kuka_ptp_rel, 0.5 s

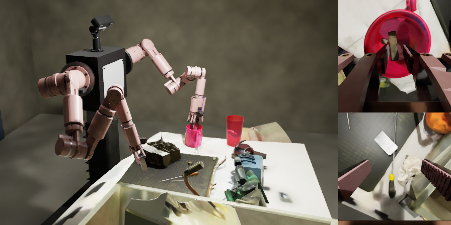R joints -72 55 122 -128 56 136 -17, 391 -432 174, 29 3 -96, 64 -75 17, 81. L joints -131 -90 123 -89 -40 111 -23, 416 224 88, -9 -11 -99, -59 -79 15, 25. Camera 940 -1614 885, -32 88 -34, 94 34 0

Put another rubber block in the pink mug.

L: PTP_REL {A1 -5.62, A2 -1.13, A3 -1.41, A4 -6.28, A5 -2.05, A6 7.48, A7 -6.80}
L: GRIP(25.5)
